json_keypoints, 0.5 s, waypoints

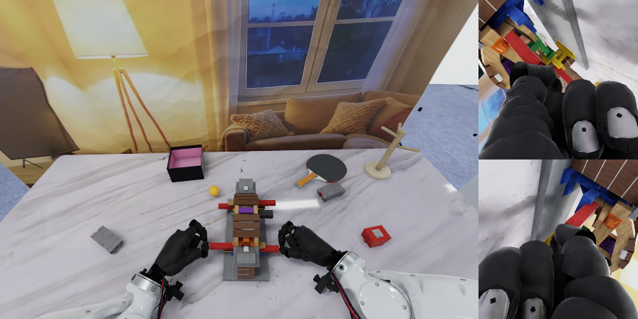R 406 -108 67, 1 92 -39, -94 14 32, 0, tips -44 -125 185, -36 -129 188, -50 -116 104, -25 -109 113, -14 -106 107. L 414 84 87, 33 -93 -17, 94 34 -3, 0, tips -9 133 200, -4 126 193, -23 116 122, -2 109 119, 11 106 112. Camera 164 -9 619, 72 1 -69, 0 -100 -2
{"right": {"points": [405.1, -218.4, 114.3, 415.6, -109.3, 64.3, 396.8, -106.5, 70.6], "thumb": [-43.5, -124.9, 184.8], "index": [-35.9, -128.9, 187.7], "middle": [-49.7, -115.7, 103.6], "ring": [-25.5, -108.7, 112.7], "little": [-14.1, -106.5, 107.3]}, "left": {"points": [373.4, 195.0, 107.1, 422.9, 87.3, 86.4, 404.2, 80.4, 86.9], "thumb": [-9.5, 132.6, 200.0], "index": [-3.6, 126.1, 193.2], "middle": [-23.3, 116.1, 121.6], "ring": [-2.4, 109.4, 119.2], "little": [11.3, 106.2, 111.6]}}

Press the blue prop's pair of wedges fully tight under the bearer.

{"right": {"points": [407.0, -212.5, 115.6, 417.7, -103.2, 66.1, 398.9, -100.4, 72.5], "thumb": [-42.9, -124.9, 184.7], "index": [-35.9, -129.1, 187.8], "middle": [-49.8, -115.8, 103.6], "little": [-14.1, -106.4, 107.4]}, "left": {"points": [372.9, 187.3, 107.8, 422.4, 79.5, 87.3, 403.7, 72.6, 87.8], "thumb": [-10.1, 132.4, 200.4], "index": [-3.6, 126.2, 193.3], "little": [11.2, 106.3, 111.5]}}
